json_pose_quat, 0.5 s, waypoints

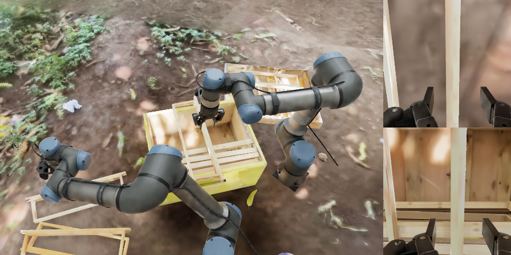R 377 -48 328, 7 -1 -100, -53 -85 -2, 56. L 726 503 112, 5 0 -100, 88 -47 4, 57. Camera -124 580 1349, 42 -44 -79, -73 -69 0
{"right": {"position": [0.377, -0.048, 0.328], "rotation": [0.002, -0.960, 0.278, -0.035], "gripper": 0.056}, "left": {"position": [0.726, 0.503, 0.112], "rotation": [0.011, 0.858, 0.513, 0.022], "gripper": 0.057}}

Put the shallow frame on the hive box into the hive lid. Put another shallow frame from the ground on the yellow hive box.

{"right": {"position": [0.375, -0.048, 0.273], "rotation": [0.003, -0.960, 0.278, -0.035], "gripper": 0.055}, "left": {"position": [0.726, 0.502, 0.048], "rotation": [0.017, 0.856, 0.517, 0.020], "gripper": 0.055}}
